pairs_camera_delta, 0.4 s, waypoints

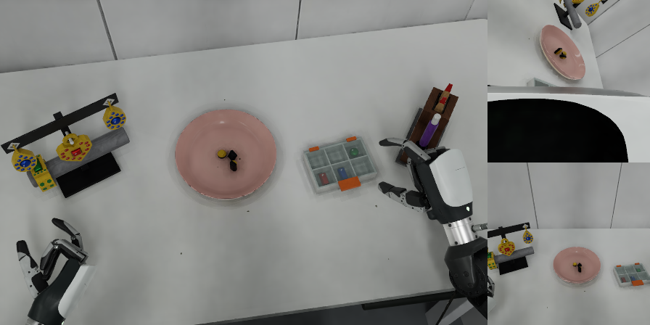R 249 7 1070, -91 -10 40, -5 -94 -35, 69, tips -63 107 176, -56 199 166, -41 122 106, -58 127 97, -85 124 93. L -344 123 1023, -61 -74 29, 78 -53 33, 53, tips -5 116 188, -5 189 182, 5 124 115, 23 129 113, 45 130 116. Camera 1093, 0 -46 -89

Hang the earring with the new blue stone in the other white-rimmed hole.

done
